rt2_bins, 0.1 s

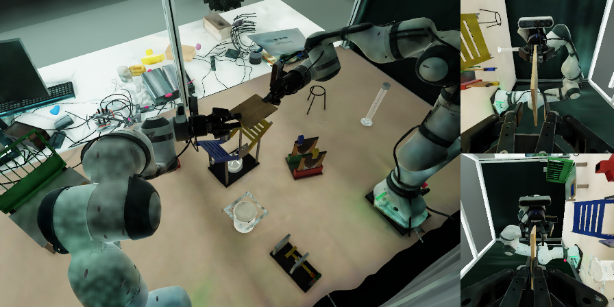R 451 -132 405, -23 97 2, -1 1 -100, 5. L 415 11 406, -32 -95 -1, 0 -1 100, 40. Camera -189 381 1154, 52 -29 -80, -49 -87 0

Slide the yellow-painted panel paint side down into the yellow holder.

0 128 128 128 128 128 128 254 129 130 129 128 128 128 141
